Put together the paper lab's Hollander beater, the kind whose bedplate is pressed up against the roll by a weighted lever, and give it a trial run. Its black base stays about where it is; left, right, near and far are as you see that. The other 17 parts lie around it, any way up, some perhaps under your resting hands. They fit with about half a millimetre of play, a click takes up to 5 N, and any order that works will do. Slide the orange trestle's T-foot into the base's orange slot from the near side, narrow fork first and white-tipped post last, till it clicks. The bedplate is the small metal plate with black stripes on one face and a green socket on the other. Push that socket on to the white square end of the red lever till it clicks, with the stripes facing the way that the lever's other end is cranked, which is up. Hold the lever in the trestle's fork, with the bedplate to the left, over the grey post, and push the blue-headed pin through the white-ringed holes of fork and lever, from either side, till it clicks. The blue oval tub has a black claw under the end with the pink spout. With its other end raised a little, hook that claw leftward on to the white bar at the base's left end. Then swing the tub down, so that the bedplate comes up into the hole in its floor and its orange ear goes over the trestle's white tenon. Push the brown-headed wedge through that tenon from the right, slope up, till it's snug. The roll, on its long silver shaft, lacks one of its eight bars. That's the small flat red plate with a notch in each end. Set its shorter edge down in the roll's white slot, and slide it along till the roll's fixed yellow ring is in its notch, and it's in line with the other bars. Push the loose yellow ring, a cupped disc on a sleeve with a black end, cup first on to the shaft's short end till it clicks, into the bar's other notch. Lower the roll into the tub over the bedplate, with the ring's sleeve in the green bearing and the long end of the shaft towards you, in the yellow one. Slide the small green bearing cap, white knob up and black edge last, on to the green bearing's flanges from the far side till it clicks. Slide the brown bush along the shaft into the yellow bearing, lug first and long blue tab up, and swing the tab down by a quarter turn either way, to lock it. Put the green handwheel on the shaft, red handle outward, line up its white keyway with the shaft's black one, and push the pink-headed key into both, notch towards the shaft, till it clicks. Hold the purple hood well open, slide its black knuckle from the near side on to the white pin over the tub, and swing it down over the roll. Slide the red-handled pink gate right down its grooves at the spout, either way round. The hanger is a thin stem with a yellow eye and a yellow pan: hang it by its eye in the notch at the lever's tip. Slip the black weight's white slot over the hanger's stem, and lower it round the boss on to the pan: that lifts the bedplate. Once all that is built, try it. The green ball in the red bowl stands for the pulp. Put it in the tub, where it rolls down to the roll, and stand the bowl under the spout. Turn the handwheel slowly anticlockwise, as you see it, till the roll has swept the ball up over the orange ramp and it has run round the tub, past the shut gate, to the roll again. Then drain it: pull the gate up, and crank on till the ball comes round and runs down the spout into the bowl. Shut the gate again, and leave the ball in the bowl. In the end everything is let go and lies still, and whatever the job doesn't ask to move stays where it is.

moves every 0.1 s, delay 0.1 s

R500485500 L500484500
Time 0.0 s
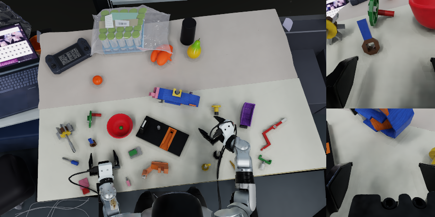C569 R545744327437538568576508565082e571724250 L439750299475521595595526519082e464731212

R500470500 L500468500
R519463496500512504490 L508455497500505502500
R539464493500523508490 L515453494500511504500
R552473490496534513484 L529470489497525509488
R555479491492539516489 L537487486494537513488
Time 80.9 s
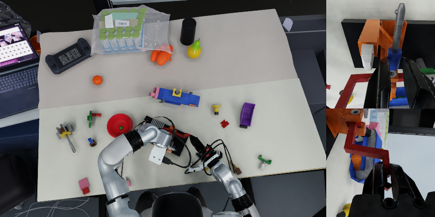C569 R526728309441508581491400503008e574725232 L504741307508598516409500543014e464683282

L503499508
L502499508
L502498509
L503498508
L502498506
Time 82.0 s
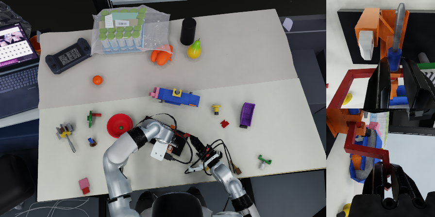C569 R526728310441508581491400503008e574725232 L505741310508598516410500543014e467683282

L501498502
L500498502
L501498502
L501498502
L500499502
L500499502
L500499502
L498498498
L496497494
L495487490
L494480485
L481486480495493500490
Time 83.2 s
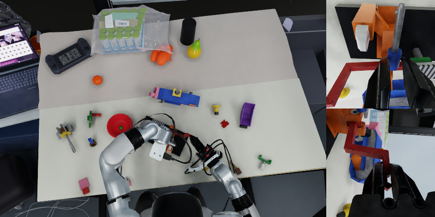C569 R526728310441508581491400503008e574725232 L503735310508597521409499540014e462681280

L468498477490484499490
L458508476487469498490
L456515476484459497490
L461516478484453497490
L466515480484452498490
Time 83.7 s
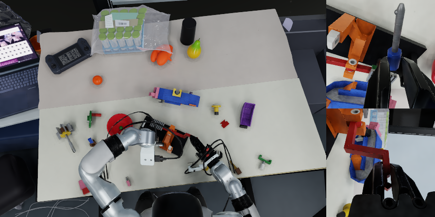C569 R526728310441508581491400503008e574725232 L486734303504599512401505491014e449678274

L470513481484451498490
L471513482485449498490
L473513483486449498490e485508488
L474513483486449499490e487508489
L475510486488449500490
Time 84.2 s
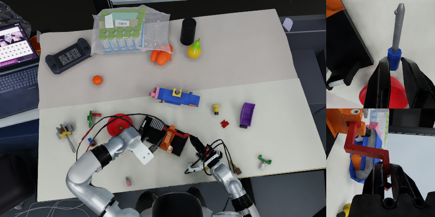C569 R526728310441508581491400503008e574725232 L473738298503600497437500422014e442679267

L475508487489448501490
L472510485490448503490
L470511485491448504490
L467512485492449508490
L464513484493449510490
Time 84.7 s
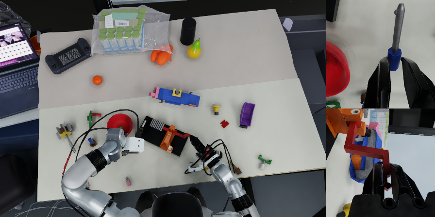C569 R526728310441508581491400503008e574725232 L461740294503599490512490401014e439680264

L456514483494449515490
L449514481495450518490
L461517485496466515490
L477520489497482509490
L490518494498494504490
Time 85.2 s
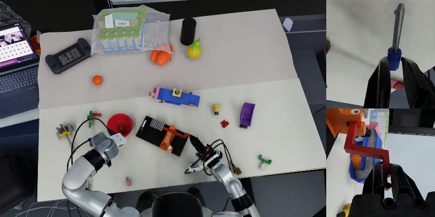C569 R526728310441508581491400503008e574725232 L445745288490598483568495427014e438683264

L496515496
L499510497
L500507497
L500505496
L500505496
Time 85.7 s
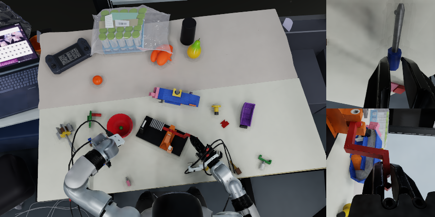C569 R526728310441508581491400503008e574725232 L444748288489598483570496429014e438686264

L500505496
L500505496
L500505496
L500504497
L500502498
hold
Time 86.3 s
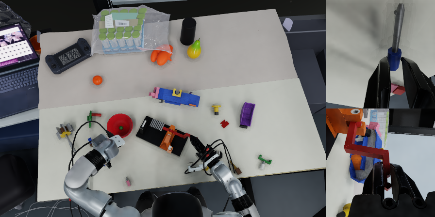C569 R526728310441508581491400503008e574725232 L444749287489598482569495428014e438686264

hold
hold
L500503499
L500506499501500499490
L501506500
L502505503503500498490
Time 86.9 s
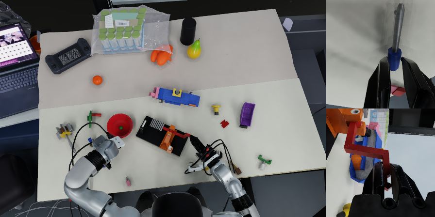C569 R526728310441508581491400503008e574725232 L444751286490598481569494428014e438687264

L501505503503500499490
L501504502
L501501503
L500500502
hold
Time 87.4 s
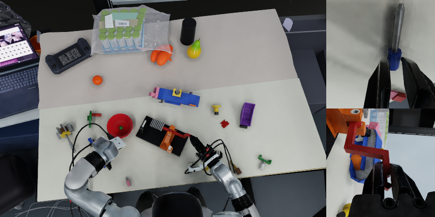C569 R526728310441508581491400503008e574725232 L444753286490598483570495428014e438689263

hold
L500500500500500500514
L500500499
L500500499500500500513
L499500499
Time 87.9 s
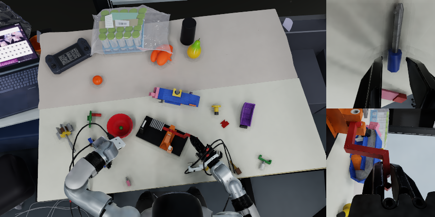C569 R526728310441508581491400503008e574725232 L444753287490598484569495428028e438689263

hold
hold
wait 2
L501490501
L502482503
L501475501499492495500
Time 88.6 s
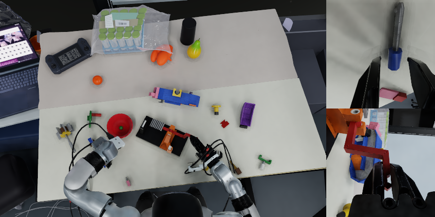C569 R526728310441508581491400503008e574725232 L444749288492598485570495429029e437686262

L498475497497484491500
L498478495496472482500
L500482496495464475500
L501484498496460470505
L502486500496460468505
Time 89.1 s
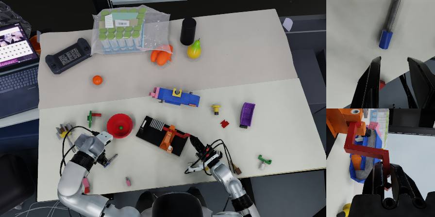C569 R526728310441508581491400503008e574725232 L443740285524596482588471463031e435683259

L502487501498462465505
L501487502500465462500
L500487503507469460500
L499487504514472459500
L498486505525477461500
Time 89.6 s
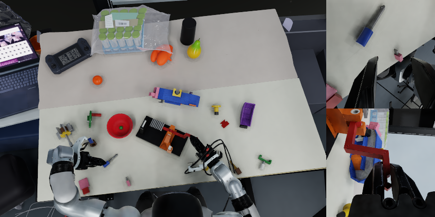C569 R526728310441508581491400503008e574725232 L444737283574566509566425506036e432686252

L498484508534479465500
L496484509544485474506
L494484509551488482506
L493488507554492495506
L493490506555494505500
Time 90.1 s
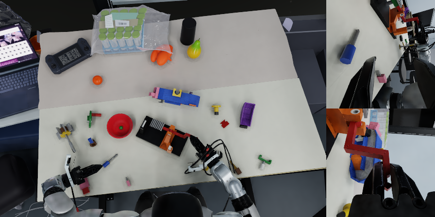C569 R526728310441508581491400503008e574725232 L443736282584518552537412470042e429694240

L492493507551498521500
L490501502543498533500
L491511500531500542500e500501478
L493518497523500546500e499496478
L494519498515503543500
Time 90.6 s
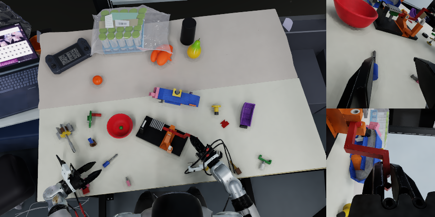C569 R526728310441508581491400503008e574725232 L439740282574525563567466434044e429699231

L496516499510506538500
L497513500505505527500
L498512497501504519500
L498508497499502509500
L498506495498501504500
